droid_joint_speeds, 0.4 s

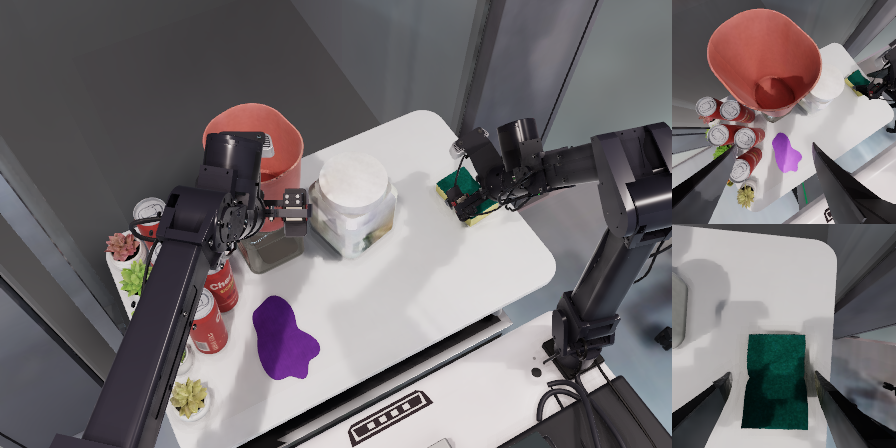R joints -14 92 36 0 -14 -19, 341 -350 42, 54 9 -84, 15 -99 -1, 87. L joints -39 87 92 -57 -9 -8, 326 67 293, 49 -29 -82, -49 -87 2, 87. Camera -153 191 1035, 47 -25 -85, -47 -88 0

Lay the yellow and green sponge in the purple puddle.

[0.00, 0.15, -0.02, 0.17, 0.00, 0.00, 0.00, 0.00, 0.00, 0.00, 0.00, 0.01, 0.01, 0.00]
